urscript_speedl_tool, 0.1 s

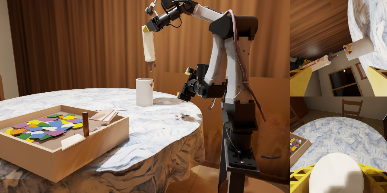R 4 -85 1214, -87 49 7, 9 1 100, 55. L 184 170 1038, -31 5 95, -35 92 -16, 94. Camera 326, 0 22 98, 100 0 0

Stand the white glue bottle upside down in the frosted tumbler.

speedl(in_tool([-0.012, 0.043, 0.058, -0.04, 0.08, 0.02]), a=5) # right
rq_move(214) # right
speedl(in_tool([-0.002, 0.007, -0.001, 0.00, 0.00, 0.00]), a=5) # left
rq_move(0) # left
